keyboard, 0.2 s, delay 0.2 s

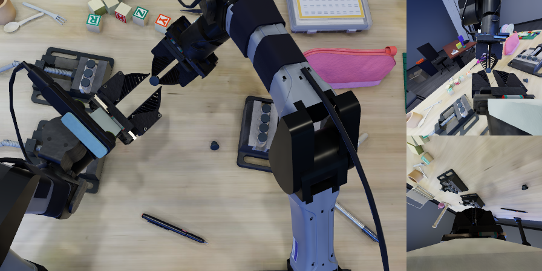R -31 715 372, -55 82 -12, 68 37 -63, 10. L -45 706 350, 66 3 75, 69 36 -63, 31. Camera 859, 7 94 34, 100 -7 0

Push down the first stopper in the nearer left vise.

R> x10
